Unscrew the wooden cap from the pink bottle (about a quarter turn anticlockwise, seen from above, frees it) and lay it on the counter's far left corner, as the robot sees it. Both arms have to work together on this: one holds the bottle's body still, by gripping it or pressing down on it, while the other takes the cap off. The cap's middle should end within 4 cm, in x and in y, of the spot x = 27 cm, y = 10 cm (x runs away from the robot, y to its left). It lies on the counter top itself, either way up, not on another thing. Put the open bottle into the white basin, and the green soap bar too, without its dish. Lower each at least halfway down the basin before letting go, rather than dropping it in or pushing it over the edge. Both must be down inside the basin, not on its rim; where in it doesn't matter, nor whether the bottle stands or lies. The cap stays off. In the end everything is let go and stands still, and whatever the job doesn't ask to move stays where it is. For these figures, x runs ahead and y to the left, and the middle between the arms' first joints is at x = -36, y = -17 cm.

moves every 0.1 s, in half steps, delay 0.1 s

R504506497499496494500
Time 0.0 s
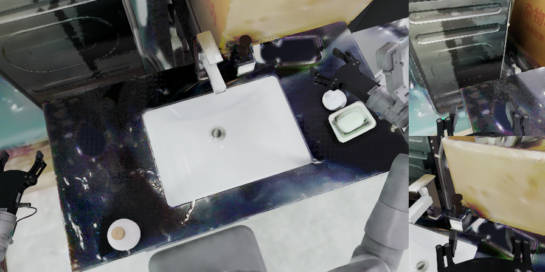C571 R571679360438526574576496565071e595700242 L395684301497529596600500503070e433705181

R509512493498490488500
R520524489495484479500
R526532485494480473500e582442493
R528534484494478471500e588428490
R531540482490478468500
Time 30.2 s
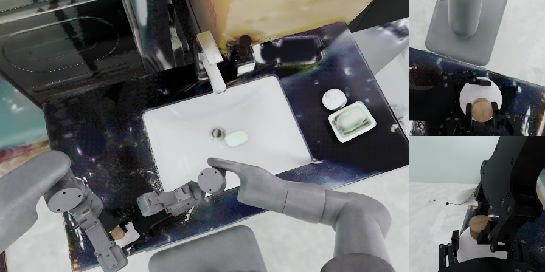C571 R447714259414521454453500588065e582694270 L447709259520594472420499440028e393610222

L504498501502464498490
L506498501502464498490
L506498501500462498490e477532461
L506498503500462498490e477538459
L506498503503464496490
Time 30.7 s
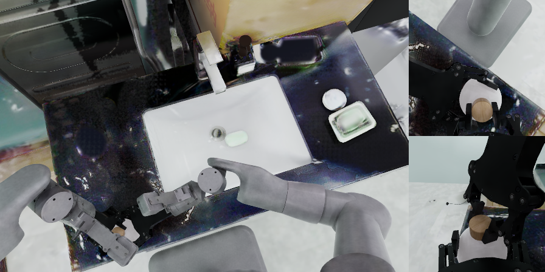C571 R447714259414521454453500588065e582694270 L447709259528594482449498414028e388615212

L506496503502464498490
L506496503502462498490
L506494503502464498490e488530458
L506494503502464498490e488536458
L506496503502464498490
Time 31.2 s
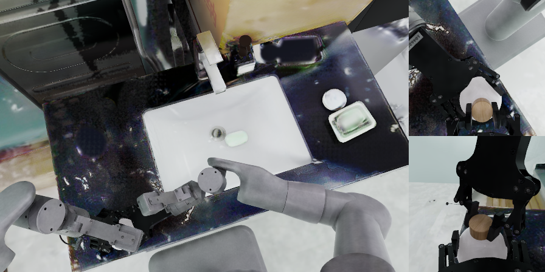C571 R447714259414521454453500588065e582694270 L447709259532594491478498402028e385621203

L506496503502470498490
L505496505504476499490
L506490503504488499490
R501502496 L506484503
R501502496 L506478503
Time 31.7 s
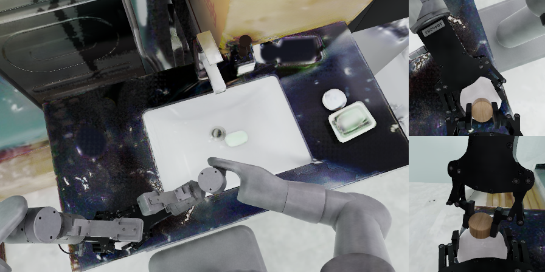C571 R447714259414521454453500588065e582694270 L447707259534594500502499400028e383625195

R501502496 L506478503
R501502496 L506480503
L502486500
L500488498
L500486498
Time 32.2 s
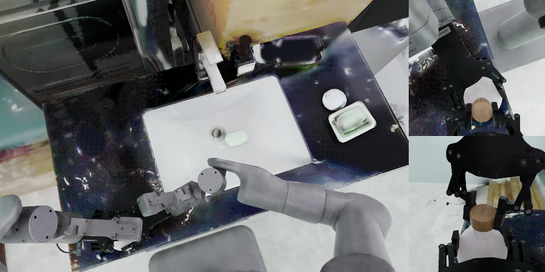C571 R447714258414521454453500588064e582694270 L447703260534594501502500400028e384625194

L502484498
L502488500
L502496498
hold
hold
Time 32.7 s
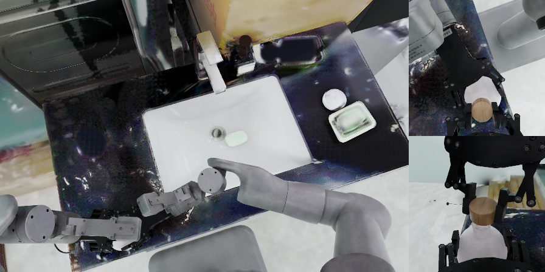C571 R447714258414521454453500588064e582694270 L447701260534594501502500400028e384624194

hold
R500500500500500500514 L490490517
R500500500500500500507 L477484537
R500500500500500500506 L466486556500492500490
L461492561500486500490
L459496561500486500490
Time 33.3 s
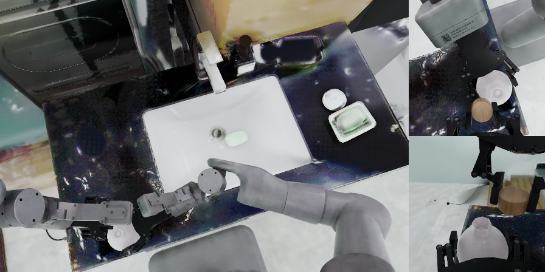C571 R447714258414521454453500588070e582694270 L443698268534594502506500400028e384622198

L475498539500492500490
R500494502505500495500 L477506539500486500490
R500490502508500487500 L469512552500476500490
R498484502508500487500 L464516554498476500490
R498482500510500487500 L464518554498476500490
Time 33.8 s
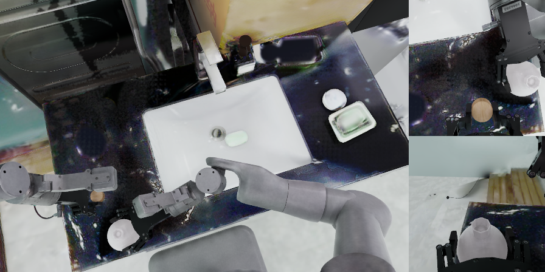C571 R447714258415528455453501588070e582693272 L434699281534594507521500402028e385621204

R500482500510500483500 L464518558500472502490
R500482500510500485500 L467516552500476500490
R498482500512500485491 L467518552500476500490
R498484498510498483491 L462520557500472500490
R496482497510498485494 L467518552498476500490
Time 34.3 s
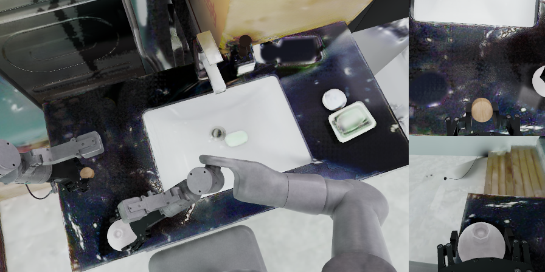C571 R448712259421545458454501589065e579690277 L425703295531594515544500410028e386621211

R496484497510498485486 L467518552498476500490
R496486497510498485487 L464518558500474500490
R496486497510498485492 L467518552500476500490
R497486496510498487491 L467518552500476500490e506526533
R497486496509498491492 L464518556500474502490e507528537
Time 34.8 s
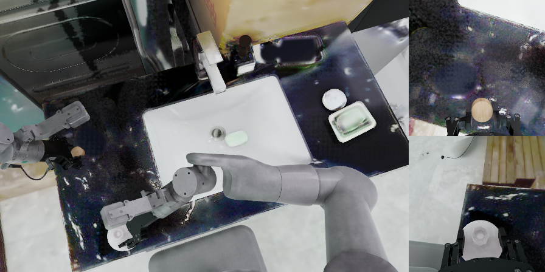C571 R448710259429559462454501589050e573687283 L417707308527594521561500421028e388623219

R496490497507500493495 L469518552498476500490
R498494498503500496467 L471518553498476500490
R498494498502498500468 L464520558500474500490
R498498498500498500478 L467518552500476500490
R498498498500500500486 L467522552500476500490
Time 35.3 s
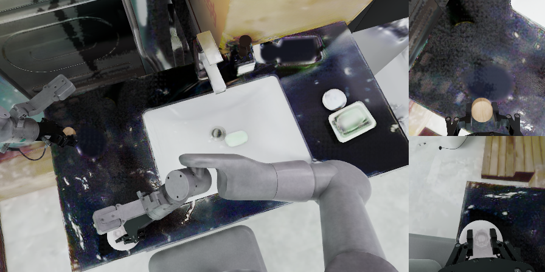C571 R447708259432564464453500588025e570685285 L407711323521594527579500439028e391629230

R498498498500500500486 L466524556500474500490
R500498498500500500486 L469526550498476500490
R500494498 L472534547500480500490e526540544
R500492498 L474542543500484500490e529544540
R498490500 L479542534498486500490
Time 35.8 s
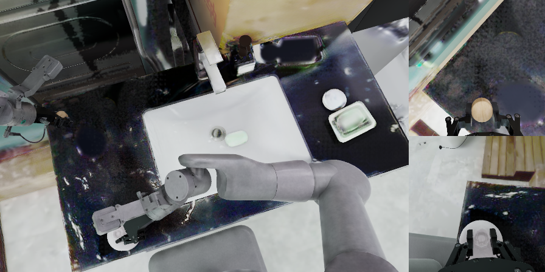C571 R447708259433565464453500588025e569684286 L398717337515594531590500456028e397635240

R498486500 L489536525500492500490
R498482500e500486512 L494534517
R498482500e500484514 L492532511500498500490
R499488504 L495526507
R502490502 L495522505498498500490
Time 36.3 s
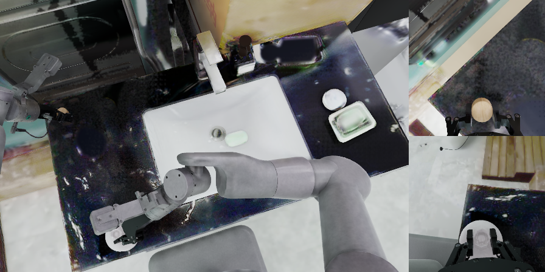C571 R447705258433564464453501588025e569683287 L395724342513594532592500462028e402641246

R502492502 L497516504
R500490502 L498514502
R500486502 L498514500
R498482500 L498514500
R498482500e500484512 L500514502
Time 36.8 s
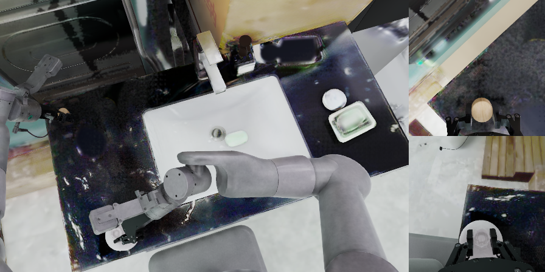C571 R447703259433565464453501589025e569682288 L395728343513594532593500463028e405644249

R498486500e502482512 L500512502
R499494504 L500508500500500500517
R500496502 L498506498500500500517
L500504498500500500513
hold
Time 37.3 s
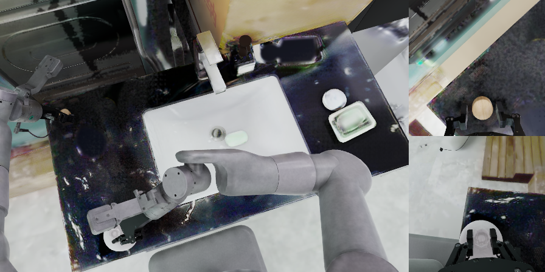C571 R447701258433565464453500588025e569679290 L394729343513594532593500463043e406645249

hold
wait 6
R516500518 L498486500
R531500539500504500490 L498474498
R541500556500508500490 L497458496
R545500557500508500490 L495450491
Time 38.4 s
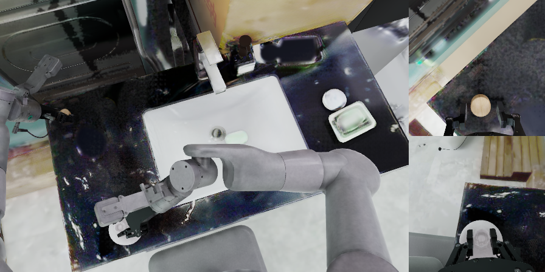C571 R451701263432564465455500589025e573678290 L395727342513594531593499463044e404643248

R547502559500508500490 L493446491
R531502539 L495464495
R533502541500504500490 L493466481
R540500548500506500490 L491458464
R548502565500510498490 L485448460
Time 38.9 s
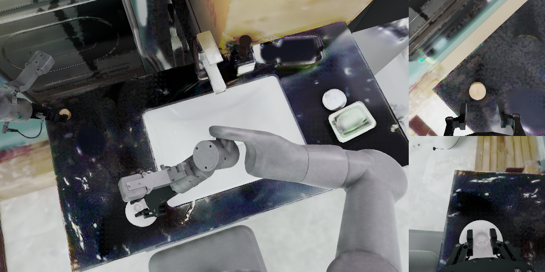C571 R459701273430564468458500591025e584674289 L394718339513594531593499462044e400638244

R533502543 L493464477
R531502542500506500490 L494466473
R540500550500506500490 L491458460
R548502563500508498490 L484450453
R533502543 L490468468
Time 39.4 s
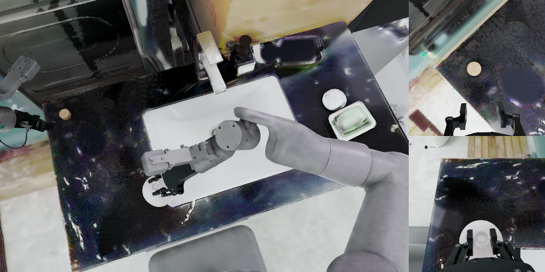C571 R470701287429564472464500593025e594669286 L391707329513594531593499463044e392631232

R531500542500506500490 L493478477
R540500550500506500490 L495480477
R548502563500508500490 L491476475
R533502543500506500490 L494484483
R533502543500506500490 L497492494
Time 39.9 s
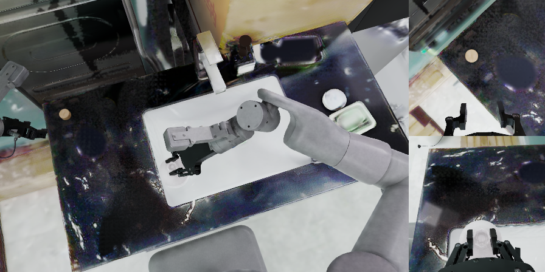C571 R480701299427564476468500595025e601665284 L390702322513594532593499463044e389628224

R540502550498506500490
R548504563500510498490e518496486
R533502541e512502489
R529518536500504500490
R536530545498504500490
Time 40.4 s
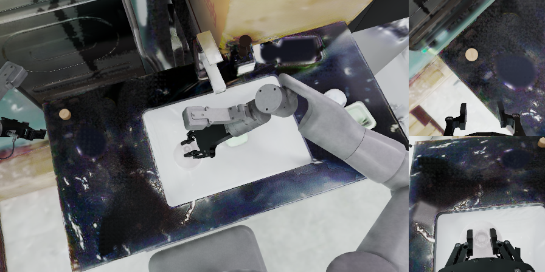C571 R488701310426564479473499596025e605664281 L390701322513594532593500463044e388628224

R547536557498508498490 Le504486503
R530524534 Le504484503
R521540521
R518560519500502500490
R521574521
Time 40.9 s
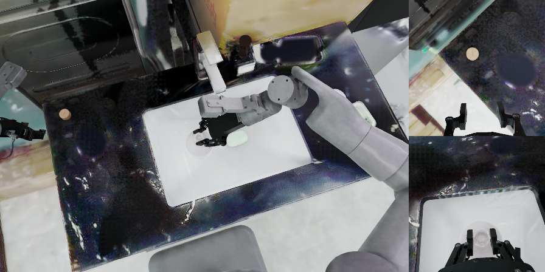C571 R495707319425564482476499597025e606664280 L389701322513594532593500463044e389626224

R515548512
R507550505
R502566500
R502582498498502500490
R501554496
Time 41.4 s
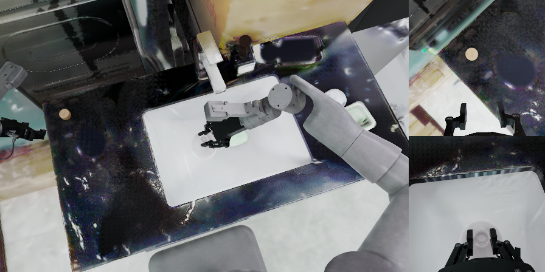C571 R498723323425564483477499597025e605668279 L390701322513594532593500463044e389626224

R501554496 Le504486503
R500560498 Le504484503
R503564494 L496500499
R501552496
R500536498e487522494
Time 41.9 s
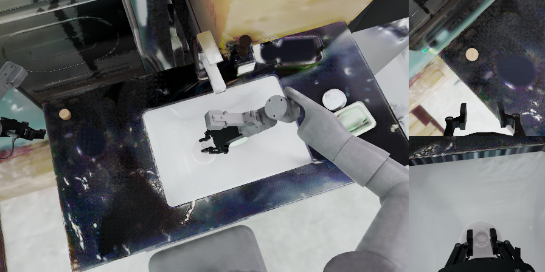C571 R498737322425564483478499597025e602673278 L390701322513594532593500462044e389624224

R501530496e489520494
R499526496
R500526498
R500522498
R500518498
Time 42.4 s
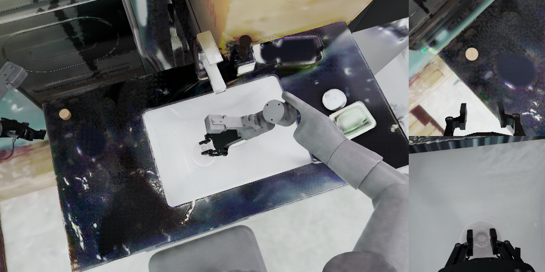C571 R498743322425564483478499597025e600676277 L390701322513594532593500463044e389624224

R501518496
R500518498 Le504488503
R501520496 Le504486503
R500514498
R500508498
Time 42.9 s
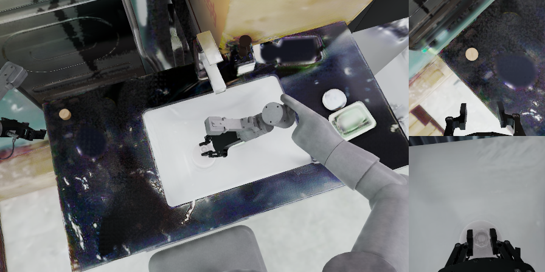C571 R498746322425564483478500598025e599677277 L390701322513594532593500463044e390623224

R500504498
R500504498
R500504498
R500504498
hold
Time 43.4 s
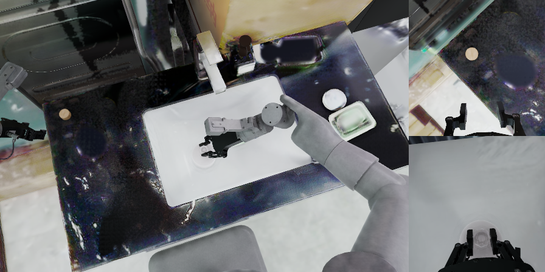C571 R498747322425564483478500597025e599677277 L390701322513594531593500463044e390623224

hold
hold
hold
R500500500500500500522
R500500500500500500522
R500500500498500498518
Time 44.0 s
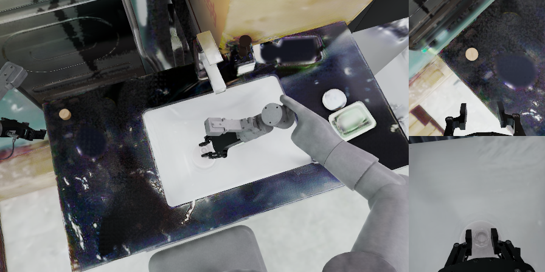C571 R498747322425564483478500597035e599677277 L390701322513594532593500463044e390623224

hold
hold
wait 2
R506486501
R510470501
R516440504
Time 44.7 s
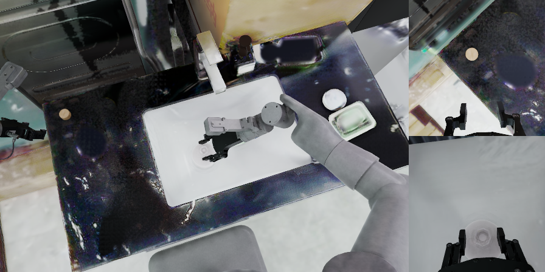C571 R499746322426565482478501597046e600676277 L390701322513594532593500463044e390622224

R521420507
R529406508
R531402506
R533398507
R531396506
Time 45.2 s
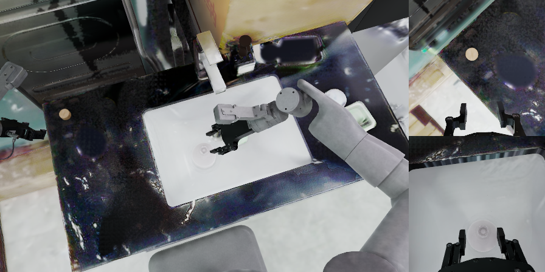C571 R504728322426565482478501597046e607669276 L390701322513594532593500463044e390622224

R525416507
R520438505
R510468501
R504488503
hold
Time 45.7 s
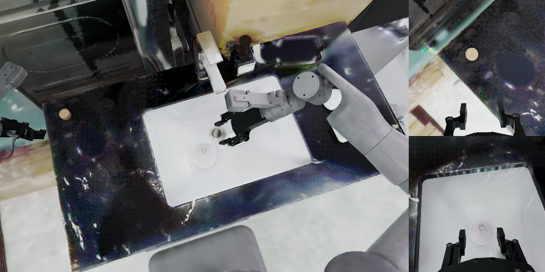C571 R510710323426565483478501597046e612661275 L390701322513594532593500463044e390622224

hold
hold
hold
hold
hold
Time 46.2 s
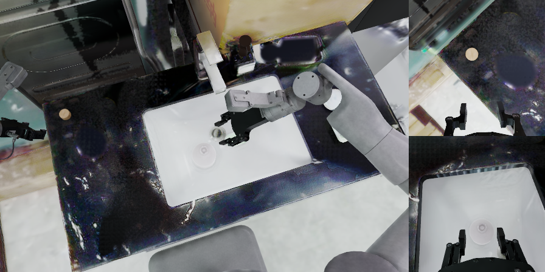C571 R510710323426565483478501597046e612661275 L390701322513594532593500463044e390622224

hold
hold
hold
hold
hold
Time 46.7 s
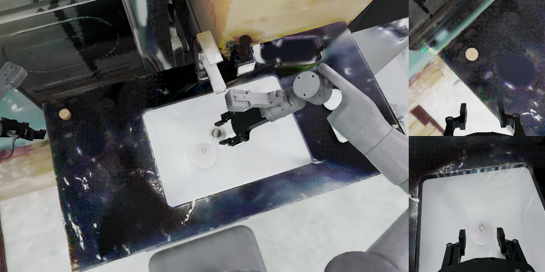C571 R510710323426565483478501597046e612661275 L390701322513594532593500463044e390622224

hold
hold
hold
hold
hold
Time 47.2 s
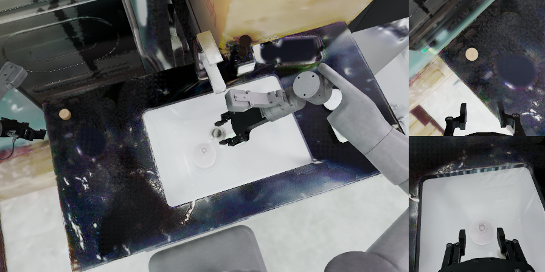C571 R510710323426565483478501597046e612661275 L390701322513594532593500463044e390622224

done
